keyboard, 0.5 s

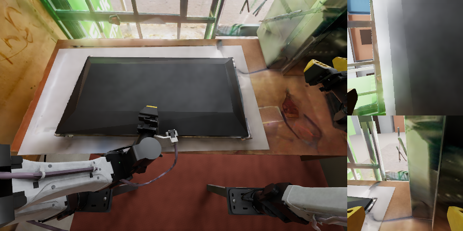R 467 355 328, -17 6 98, 99 6 16, 81. L -70 496 196, 20 35 92, -2 94 -35, 94. Camera 564, 0 92 39, 100 0 0

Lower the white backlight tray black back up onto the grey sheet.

R> d10 r5 s12 k1 e2 x1 L> d2 f4 s7 k9 x1
